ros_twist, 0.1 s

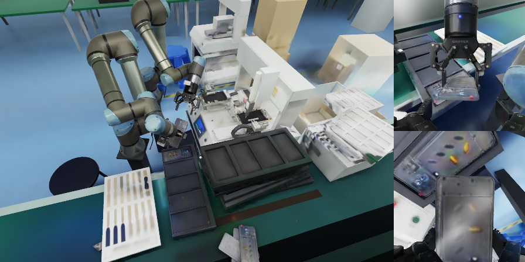R 282 -229 151, 16 55 -82, -93 36 5, 75. L 311 -137 225, -25 -75 -61, -95 31 1, 87. Camera 442 -916 963, -5 66 -75, 100 7 0

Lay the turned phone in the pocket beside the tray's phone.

right_twist: {linear: {x: 0.007, y: -0.106, z: -0.059}, angular: {x: -0.29, y: 0.48, z: -0.49}}
right_gripper: {position: 0.035}
left_twist: {linear: {x: 0.000, y: 0.000, z: 0.000}, angular: {x: 0.00, y: 0.00, z: 0.00}}
left_gripper: {position: 0.088}
